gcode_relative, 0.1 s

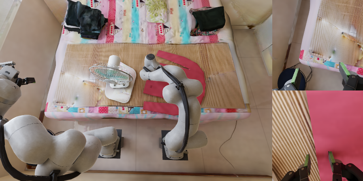R 605 -67 19, 0 0 -100, -25 -97 0, 45. L 323 744 475, 36 21 -91, 35 -93 -7, 88. Camera 3 3 1244, 34 4 -94, 2 -100 -3

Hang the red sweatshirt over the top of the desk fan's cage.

T1 G91 G1 X-0.1 Y0.2 Z-2.2 A0.0 B0.0 C0.0 S4.8
